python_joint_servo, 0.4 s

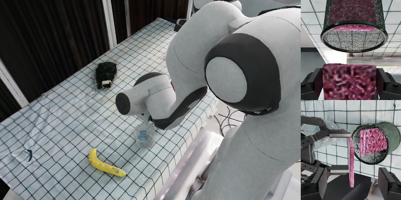R joints -19 -23 29 -150 53 119 -70, 376 -60 250, -5 55 -83, 3 -83 -56, 55. L joints 17 -4 -29 -155 -82 125 -81, 367 20 158, 1 -81 -59, 100 2 -1, 56. Camera 18 548 880, 42 -48 -77, -75 -66 -1
right.servo_j([-0.327, -0.404, 0.510, -2.619, 0.933, 2.068, -1.228])
right.gripper.move(0.055)
left.servo_j([0.297, -0.064, -0.502, -2.697, -1.429, 2.187, -1.417])
left.gripper.move(0.056)

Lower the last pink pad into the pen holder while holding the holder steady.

right.servo_j([-0.289, -0.348, 0.545, -2.651, 1.024, 2.177, -1.276])
left.servo_j([0.295, -0.079, -0.511, -2.697, -1.465, 2.186, -1.416])
left.gripper.move(0.016)
